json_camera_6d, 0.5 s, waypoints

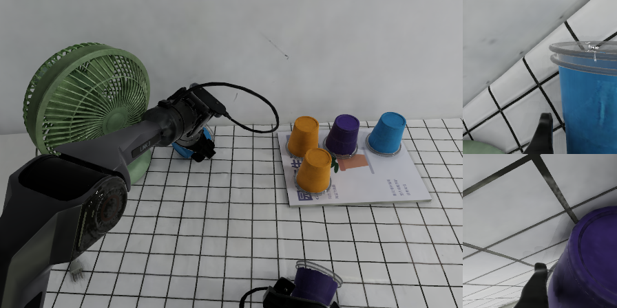R 122 226 528, 13 -6 99, -87 -48 9, 75. L -101 -31 770, -13 17 98, 75 66 -2, 68. Camera 584, -3 -67 -74
{"right": {"position": [0.122, 0.226, 0.528], "rotation": [-0.469, 0.876, 0.112, -0.873, -0.479, 0.090], "gripper": 0.075}, "left": {"position": [-0.101, -0.031, 0.770], "rotation": [0.652, -0.729, 0.209, 0.747, 0.664, -0.017], "gripper": 0.068}}

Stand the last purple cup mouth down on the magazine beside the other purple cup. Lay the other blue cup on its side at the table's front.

{"right": {"position": [0.126, 0.211, 0.519], "rotation": [-0.504, 0.858, 0.101, -0.853, -0.513, 0.098], "gripper": 0.042}, "left": {"position": [-0.090, -0.045, 0.746], "rotation": [0.645, -0.741, 0.186, 0.757, 0.654, -0.022], "gripper": 0.042}}
